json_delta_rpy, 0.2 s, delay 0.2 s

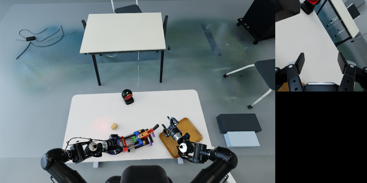R 452 -205 170, 82 35 -45, 57 -50 65, 73. L 310 111 124, 26 -73 -64, 94 33 0, 63. Camera 79 -10 1292, 49 1 -87, -1 -100 -2

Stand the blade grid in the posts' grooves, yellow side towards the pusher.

{"right": {"grip": 0.84}, "left": {"position": {"x": -0.1, "y": -0.6, "z": -4.8}, "grip": 0.25}}
